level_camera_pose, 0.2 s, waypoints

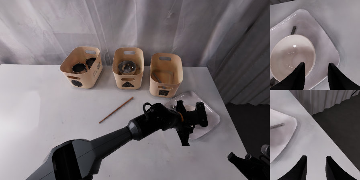R 363 434 62, 47 63 61, 80 -2 -60, 26. L 226 501 206, 67 72 18, -1 26 -97, 29. Camera 638, 0 80 61, 100 0 0
R591608266547563561580498440026 L557625301567572518499526403029

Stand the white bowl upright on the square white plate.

R591608265547563561580498440026 L545618297567571519499526403030
